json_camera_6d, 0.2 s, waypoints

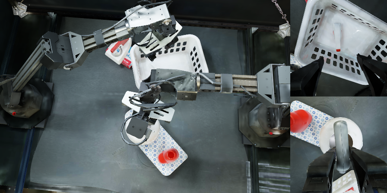R -3 80 782, -15 56 82, -92 -38 9, 18. L 50 -152 857, -3 27 96, 77 -61 19, 61. Camera 956, 1 -28 -96
{"right": {"position": [-0.003, 0.080, 0.782], "rotation": [-0.362, 0.739, -0.568, -0.921, -0.379, 0.094], "gripper": 0.018}, "left": {"position": [0.050, -0.152, 0.857], "rotation": [-0.636, -0.749, 0.188, 0.771, -0.608, 0.189], "gripper": 0.061}}

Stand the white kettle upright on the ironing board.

{"right": {"position": [-0.001, 0.085, 0.804], "rotation": [-0.372, 0.738, -0.564, -0.920, -0.375, 0.116], "gripper": 0.000}, "left": {"position": [0.050, -0.152, 0.857], "rotation": [-0.637, -0.748, 0.187, 0.771, -0.608, 0.189], "gripper": 0.061}}
